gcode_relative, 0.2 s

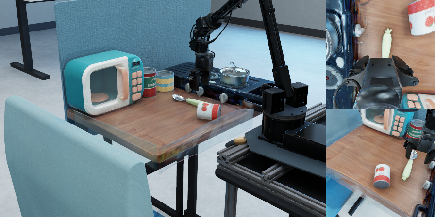R 352 -89 67, 2 -2 -100, -22 98 -2, 46. Camera -482 771 464, 71 -60 -37, -65 -76 0

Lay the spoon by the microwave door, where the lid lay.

G91 G1 X2.1 Y-0.3 Z-8.5 A0.0 B0.1 C0.0 S46.4
